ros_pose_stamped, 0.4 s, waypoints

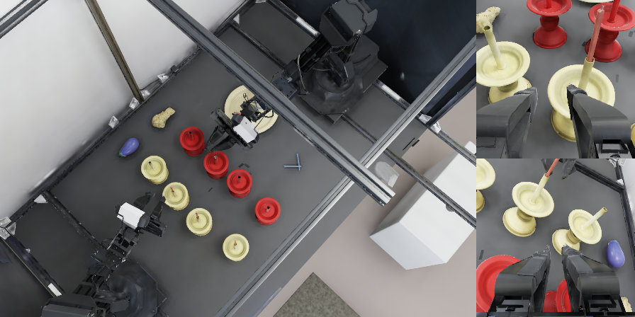R 98 -10 174, 18 90 -41, 87 5 49, 10. L 120 191 118, 26 -88 -39, -96 -28 0, 26. Camera -250 230 1462, 20 -20 -96, -72 -69 0
right_pose: {position: {x: 0.0985, y: -0.0100, z: 0.1736}, orientation: {x: -0.476, y: -0.691, z: -0.499, w: 0.215}}
right_gripper: {position: 0.0103}
left_pose: {position: {x: 0.1196, y: 0.1907, z: 0.1181}, orientation: {x: 0.667, y: -0.499, z: 0.444, w: 0.331}}
left_gripper: {position: 0.0258}

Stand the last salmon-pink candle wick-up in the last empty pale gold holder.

right_pose: {position: {x: 0.1273, y: -0.0700, z: 0.1222}, orientation: {x: -0.263, y: -0.885, z: -0.385, w: -0.010}}
right_gripper: {position: 0.0097}
left_pose: {position: {x: 0.1894, y: 0.1758, z: 0.1195}, orientation: {x: 0.680, y: -0.473, z: 0.463, w: 0.317}}
left_gripper: {position: 0.0262}
